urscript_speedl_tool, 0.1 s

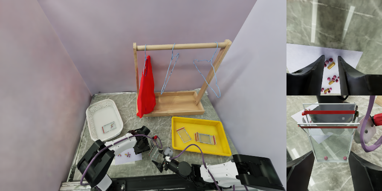R 54 783 191, -81 19 56, 57 -1 82, 66. L -57 875 253, 20 98 5, 26 -1 -97, 25. Camera 893, -2 75 66, 100 3 0

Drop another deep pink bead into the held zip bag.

speedl(in_tool([0.000, 0.000, 0.000, 0.00, 0.00, 0.00]), a=5) # right
rq_move(96) # right
speedl(in_tool([0.000, 0.000, 0.000, 0.00, 0.00, 0.00]), a=5) # left
rq_move(191) # left
